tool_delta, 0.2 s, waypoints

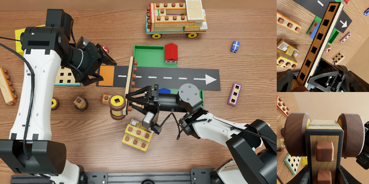R -24 701 228, -100 1 8, 1 -96 27, 31. L -92 639 301, 63 77 9, 64 -58 51, 66. Camera 908, 1 94 34, 100 -1 0

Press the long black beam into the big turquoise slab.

R517523466491492512487 L482512507483491500496
